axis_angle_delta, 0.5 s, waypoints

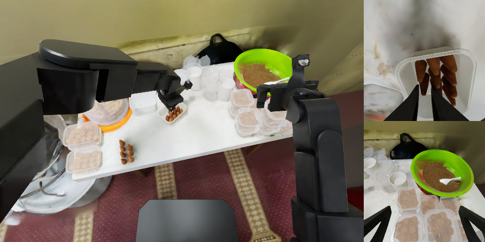R 548 -258 249, 85 -6 -52, 1 -99 12, 99. L 621 79 41, -4 5 -100, -81 -59 0, 17. Base. Camera 218 25 623, 50 0 -87, 0 -100 0

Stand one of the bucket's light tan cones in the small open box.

right position: 0.0 0.0 0.0
left position: 0.3 3.3 9.6; rotation: 0.16 -0.01 0.99 7.6; gripper: 1.7
base: 0.0 0.0 0.0
